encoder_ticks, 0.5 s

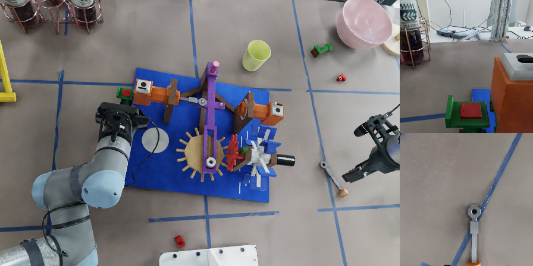R joints 32 -98 123 -79 114 40, 291 -410 106, -8 -3 -100, 41 -91 0, 62. L joints -18 -111 -82 -148 -46 -60, 519 207 52, 86 -15 -49, -17 -99 2, 19. Camera 152 199 850, 32 -22 -92, -8 -98 20
2413,935,3447,1149,3349,2508,62,1848,785,1117,361,1525,1363,19

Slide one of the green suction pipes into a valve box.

2414,935,3447,1149,3349,2508,62,1853,776,1126,354,1531,1371,0
